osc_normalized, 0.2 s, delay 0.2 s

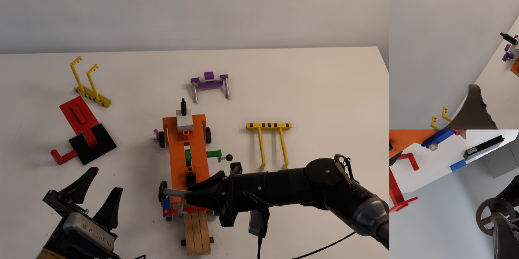R 253 20 219, 8 93 -35, -88 24 42, 12. L 272 177 239, 92 -40 -5, -29 -55 -78, 55. Camera 15 26 813, 54 -2 -84, -3 -100 0

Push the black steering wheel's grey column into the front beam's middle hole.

[0.000, 0.001, 0.005, 0.002, 0.000, -0.004, 1.00, -0.045, -0.069, -0.019, 0.132, -0.113, -0.127, -0.11]
